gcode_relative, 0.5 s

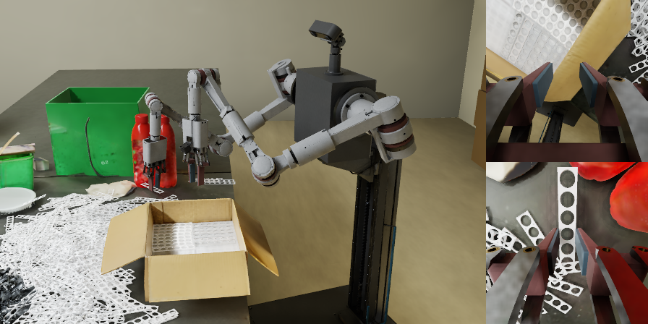R 600 -245 42, 5 -11 -99, -91 -41 0, 20. L 531 118 194, 4 11 -99, 39 -92 -8, 34. Camera 941 1678 839, -32 -88 -34, -94 34 0

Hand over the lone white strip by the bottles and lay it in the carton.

T1 G91 G1 X0.0 Y0.0 Z0.0 A0.0 B0.0 C0.0 S16.5
T2 G91 G1 X-27.6 Y-51.4 Z19.9 A-0.1 B-6.0 C12.8 S35.1
